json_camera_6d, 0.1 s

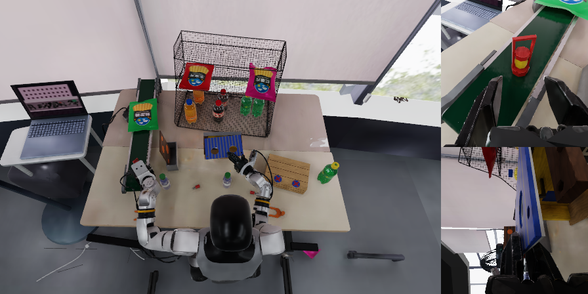R 37 32 1115, -70 -59 39, 5 50 86, 4. L -358 100 1116, -51 -37 77, 81 -51 29, 47. Camera 1126, 2 -51 -86
{"right": {"position": [0.037, 0.032, 1.115], "rotation": [0.709, -0.628, 0.321, 0.054, 0.502, 0.863], "gripper": 0.004}, "left": {"position": [-0.358, 0.100, 1.116], "rotation": [-0.280, -0.777, -0.563, 0.811, -0.506, 0.295], "gripper": 0.047}}

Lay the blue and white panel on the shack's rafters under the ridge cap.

{"right": {"position": [0.041, 0.032, 1.117], "rotation": [0.722, -0.615, 0.317, 0.051, 0.505, 0.862], "gripper": 0.000}, "left": {"position": [-0.358, 0.100, 1.116], "rotation": [-0.279, -0.778, -0.563, 0.810, -0.506, 0.296], "gripper": 0.048}}
